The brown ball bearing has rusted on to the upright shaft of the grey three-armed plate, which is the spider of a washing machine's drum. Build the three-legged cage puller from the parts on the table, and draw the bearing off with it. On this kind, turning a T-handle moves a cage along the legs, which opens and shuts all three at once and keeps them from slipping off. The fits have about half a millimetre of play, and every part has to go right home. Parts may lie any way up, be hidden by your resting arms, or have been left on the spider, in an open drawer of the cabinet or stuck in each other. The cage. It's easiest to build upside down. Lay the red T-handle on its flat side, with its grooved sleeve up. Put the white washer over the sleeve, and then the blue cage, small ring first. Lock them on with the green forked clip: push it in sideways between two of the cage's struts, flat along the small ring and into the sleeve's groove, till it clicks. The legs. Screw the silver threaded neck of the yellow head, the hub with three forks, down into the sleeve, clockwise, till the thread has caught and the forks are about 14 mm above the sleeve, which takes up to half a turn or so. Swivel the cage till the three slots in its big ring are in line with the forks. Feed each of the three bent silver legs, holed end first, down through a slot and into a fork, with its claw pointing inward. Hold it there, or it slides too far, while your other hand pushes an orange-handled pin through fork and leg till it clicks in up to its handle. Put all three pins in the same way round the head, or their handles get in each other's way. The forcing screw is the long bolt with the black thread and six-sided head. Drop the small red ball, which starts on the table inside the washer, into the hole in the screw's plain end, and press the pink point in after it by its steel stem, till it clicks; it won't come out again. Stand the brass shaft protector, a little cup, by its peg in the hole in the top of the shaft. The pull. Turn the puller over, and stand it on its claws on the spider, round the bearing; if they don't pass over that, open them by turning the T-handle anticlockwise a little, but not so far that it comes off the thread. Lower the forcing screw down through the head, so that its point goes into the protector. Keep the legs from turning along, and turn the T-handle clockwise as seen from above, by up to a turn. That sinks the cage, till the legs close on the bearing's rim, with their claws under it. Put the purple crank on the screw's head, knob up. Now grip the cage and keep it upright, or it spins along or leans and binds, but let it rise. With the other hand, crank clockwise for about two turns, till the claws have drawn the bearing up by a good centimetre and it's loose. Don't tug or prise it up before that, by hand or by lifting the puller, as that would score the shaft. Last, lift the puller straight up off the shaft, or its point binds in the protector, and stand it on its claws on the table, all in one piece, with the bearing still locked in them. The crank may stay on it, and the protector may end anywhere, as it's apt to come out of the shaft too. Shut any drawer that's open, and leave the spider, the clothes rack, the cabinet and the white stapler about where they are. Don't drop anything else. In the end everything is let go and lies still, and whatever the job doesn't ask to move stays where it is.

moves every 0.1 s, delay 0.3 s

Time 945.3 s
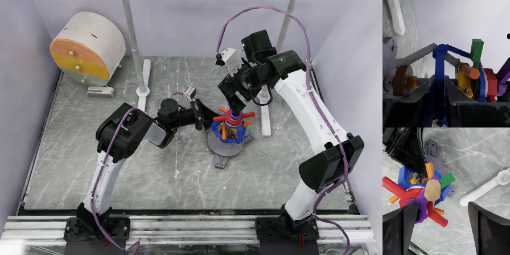C559 R545677384466586539560488579073 L538706383596495527496400497012

R484506471488494507500 L499503502
R483506471488494507500 L499503502
R483506471488494507500 L499502502
R483506471488494507500 L499502502
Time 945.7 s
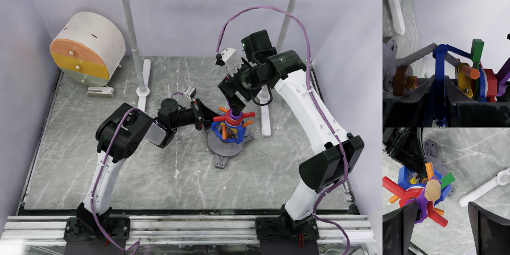C559 R545677384466586539560488579073 L538706383596496527496400497012

R483506471488494507500 L499502502
R483506471488494507500 L499502502
R483506471488494507500 L499502502
R483506471488494507500 L499502501
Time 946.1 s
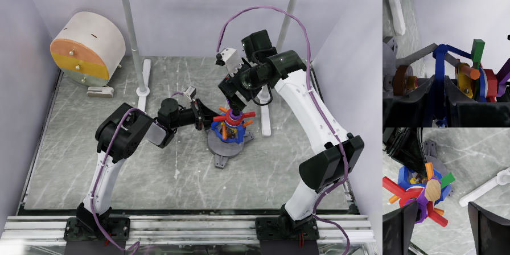C559 R545677384466586539560488579073 L538706383596496527497400498012

R483506471488494507500 L499502502
R483506471488494507500 L498502502
R483506471488494507500 L499502501
R490501484493496504500 L499502501
R497497496498499501500 L499502501
R499495501499500500500 L499502501
R497486498 L499502500
R493479493497498503500 L499501498
R485481483495495506500 L499501498503502501490
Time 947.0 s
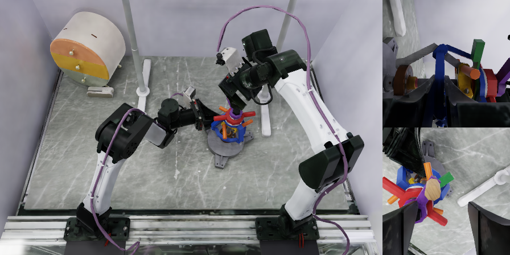C559 R546676385468586540561486578073 L538706384596497529497400500012

R479486477494494510500 L500500496504503501490
R474492477494493512500 L501498493505504500490
R472491482496493513500 L502497493506504500490
R469490484497493515500 L502497493506504500490
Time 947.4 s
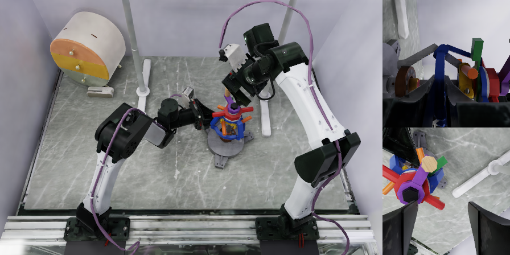C559 R550674384475589537562485577073 L537707385595499532497400504012

R468490484497493515500 L502498494505504500490
R467490483497493516500 L501498494504504500490
R466490482497493516500 L501498495502503500490
R466491482497493516500 L501498496
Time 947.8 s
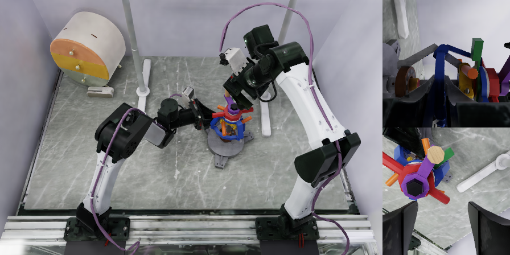C559 R550675382475591533561488578073 L537707385595498532497400502012

R467490482497493516500 L501499497
R468489484498494516500 L501499497
R469487486500494515500 L501499498
R470486487500495515500 L501499498
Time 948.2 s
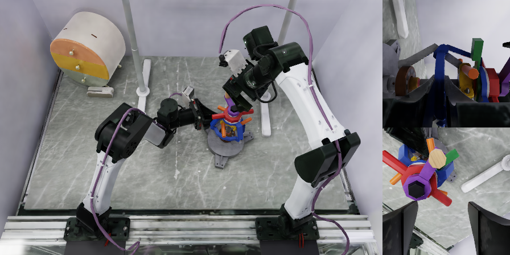C559 R550676380473592530560492579073 L537707384595497530498400498012

R471485488501495515500 L501499498
R470484488501495515500 L501499498
R471484488501495515500 L501499499
R472484490502495514500 L501499499
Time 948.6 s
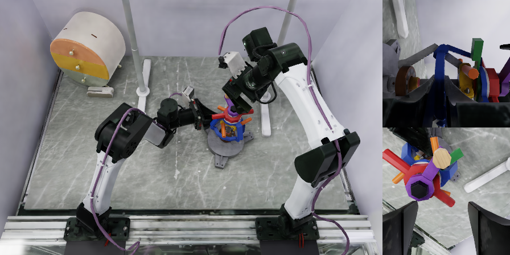C559 R549677379472592528560494580073 L537707384595497530498400498012

R477489494501496512500
R483495498500497509500
R489500501499498506500
R494503501498499503500
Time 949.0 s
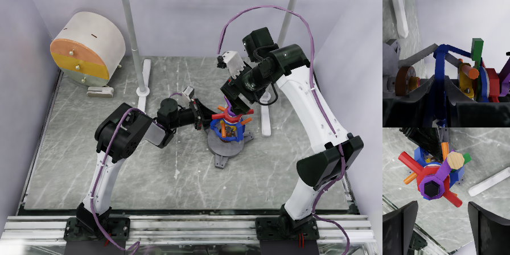C559 R545673376465589529558496581073 L537707384595497530498400498012

R497503501
R499503501
R501503502
R501503502
